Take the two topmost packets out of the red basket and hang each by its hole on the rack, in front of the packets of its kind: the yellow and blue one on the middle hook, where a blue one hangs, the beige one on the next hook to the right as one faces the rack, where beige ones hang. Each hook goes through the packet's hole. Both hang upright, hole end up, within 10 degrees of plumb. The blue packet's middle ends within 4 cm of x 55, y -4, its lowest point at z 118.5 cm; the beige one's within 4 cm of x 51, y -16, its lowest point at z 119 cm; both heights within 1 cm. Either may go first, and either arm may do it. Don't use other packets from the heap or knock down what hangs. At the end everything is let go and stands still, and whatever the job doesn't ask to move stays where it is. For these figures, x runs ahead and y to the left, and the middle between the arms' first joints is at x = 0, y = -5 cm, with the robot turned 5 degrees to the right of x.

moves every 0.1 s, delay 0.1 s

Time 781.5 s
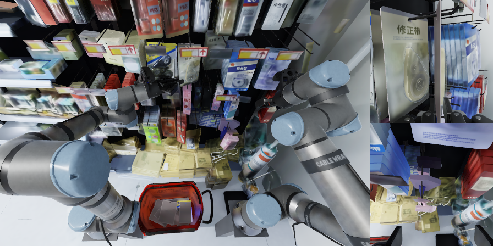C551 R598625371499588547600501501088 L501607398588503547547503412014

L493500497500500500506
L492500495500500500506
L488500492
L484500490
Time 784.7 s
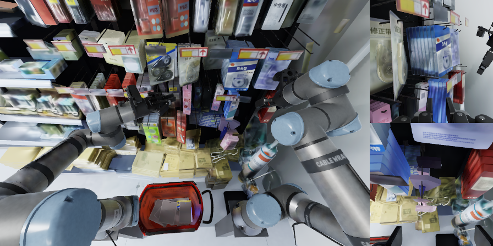C551 R598625371499588547600501501088 L493609372588503547547503412020

done
